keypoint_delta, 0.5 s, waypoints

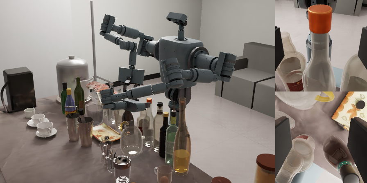R -51 665 1719, -9 97 -22, -92 0 40, 52. L 30 661 1612, 57 26 78, 81 0 -59, 70. Camera 958, 0 34 94, 100 0 0

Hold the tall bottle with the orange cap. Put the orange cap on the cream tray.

R616440471514497503513497468 L498499502497499502505499497
